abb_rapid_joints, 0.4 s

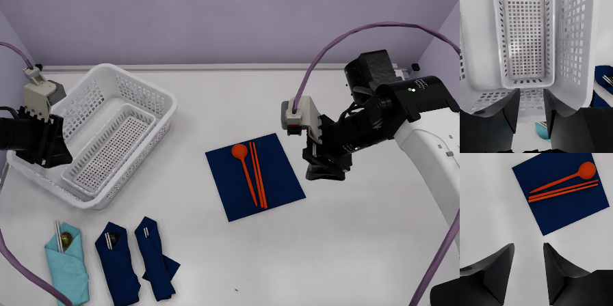R joints 11 97 98 -76 -38 -65, 318 -159 220, 8 63 -77, 99 -14 -1, 35. L joints 14 99 87 -53 32 37, 391 338 162, 47 -41 -78, -51 -85 14, 30. Camera 6 0 813, 50 -2 -87, -2 -100 1
T_ROB_R: MoveAbsJ [10.6,96.6,97.6,-75.9,-37.5,-65.4], vmax, fine, tool0;
T_ROB_R: g_MoveTo 34.6;
T_ROB_L: MoveAbsJ [14.3,99.0,86.9,-53.1,31.6,37.0], vmax, fine, tool0;
T_ROB_L: g_MoveTo 29.9;

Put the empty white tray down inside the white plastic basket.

T_ROB_R: g_MoveTo 35.6;
T_ROB_L: MoveAbsJ [14.4,98.6,86.9,-53.7,32.1,37.5], vmax, fine, tool0;
T_ROB_L: g_MoveTo 30.3;
